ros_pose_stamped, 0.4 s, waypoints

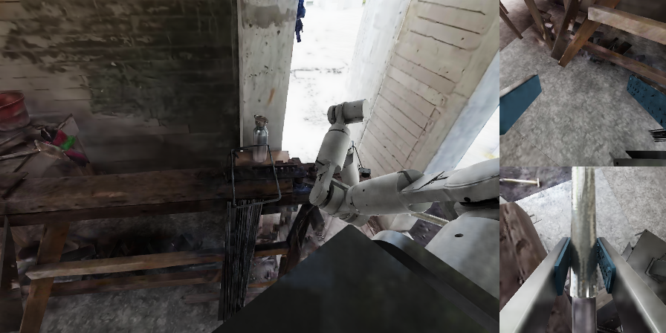R 286 -694 39, -43 -20 -88, -54 84 7, 25. L 506 430 -125, 73 3 -68, 1 -100 -4, 94. Base. Head -36 40. Camera 46 -32 662, 62 -45 -64, -59 -81 0
right_pose: {position: {x: 0.2862, y: -0.6941, z: 0.0391}, orientation: {x: 0.281, y: -0.928, z: 0.036, w: 0.244}}
right_gripper: {position: 0.0248}
left_pose: {position: {x: 0.5057, y: 0.4305, z: -0.1254}, orientation: {x: -0.918, y: 0.004, z: -0.396, w: 0.021}}
left_gripper: {position: 0.0940}
base: {forward: 0.0000, left: 0.0000, turn_left: 0.000}
head: {pan: -0.627, tilt: 0.698}

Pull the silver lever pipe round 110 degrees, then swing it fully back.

right_pose: {position: {x: 0.3512, y: -0.7614, z: 0.0351}, orientation: {x: 0.475, y: -0.847, z: 0.093, w: 0.220}}
right_gripper: {position: 0.0000}
left_pose: {position: {x: 0.5057, y: 0.4303, z: -0.1256}, orientation: {x: -0.918, y: 0.004, z: -0.396, w: 0.020}}
